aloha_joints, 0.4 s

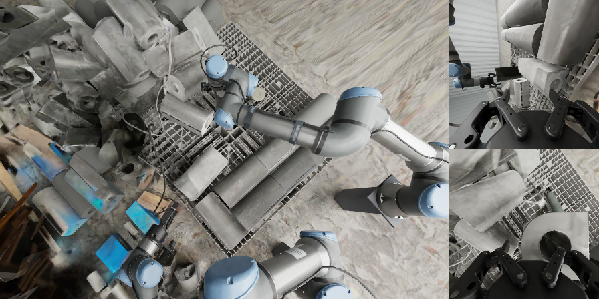R joints -61 -160 -31 -73 78 60, 885 37 243, 19 -13 -97, -53 -85 1, 87. L joints -32 -138 -88 -93 44 237, 553 510 228, 33 -82 -46, -17 43 -89, 88. Camera 458 331 1204, 17 -14 -97, -61 -79 1
[-0.565, -2.400, -1.539, -1.625, 0.766, 4.134, 1.00, -1.057, -2.789, -0.533, -1.278, 1.369, 1.044, 0.99]

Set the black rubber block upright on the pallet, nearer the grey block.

[-0.565, -2.400, -1.539, -1.625, 0.766, 4.134, 1.00, -1.059, -2.798, -0.531, -1.272, 1.370, 1.042, 1.00]
